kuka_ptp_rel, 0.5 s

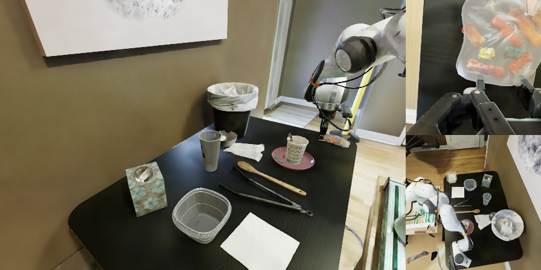R joints -32 61 -30 -86 38 136 -92, 370 -580 16, -1 1 -100, -23 97 1, 40. Camera 208 586 566, 60 -65 -47, -75 -67 -3

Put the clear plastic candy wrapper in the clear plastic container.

PTP_REL {A1 -2.58, A2 -2.25, A3 0.78, A4 -4.06, A5 -0.37, A6 1.77, A7 -7.55}
GRIP(40.0)
